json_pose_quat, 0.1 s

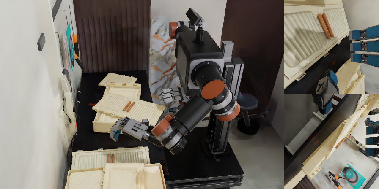R 144 -84 83, 83 -16 -53, -55 -7 -84, 118, tips -100 -41 148, -149 -182 138, -121 -199 136, -91 -215 134. L 446 237 133, 27 -20 -94, 96 2 27, 56, tips -100 60 139, -109 131 141, -81 146 139, -50 154 133. Camera 501 1559 1322, -9 -82 -56, -99 11 0
{"right": {"position": [0.144, -0.084, 0.083], "rotation": [0.275, -0.613, 0.624, -0.399], "gripper": 0.118, "thumb": [-0.100, -0.041, 0.148], "index": [-0.149, -0.182, 0.138], "middle": [-0.121, -0.199, 0.136], "ring": [-0.091, -0.215, 0.134]}, "left": {"position": [0.446, 0.237, 0.133], "rotation": [0.170, 0.700, 0.693, 0.024], "gripper": 0.056, "thumb": [-0.100, 0.060, 0.139], "index": [-0.109, 0.131, 0.141], "middle": [-0.081, 0.146, 0.139], "ring": [-0.050, 0.154, 0.133]}}

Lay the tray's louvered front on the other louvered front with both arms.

{"right": {"gripper": 0.119, "index": [-0.149, -0.181, 0.138], "middle": [-0.120, -0.199, 0.136]}, "left": {"position": [0.447, 0.224, 0.134], "rotation": [0.164, 0.705, 0.689, 0.030], "thumb": [-0.100, 0.060, 0.138]}}
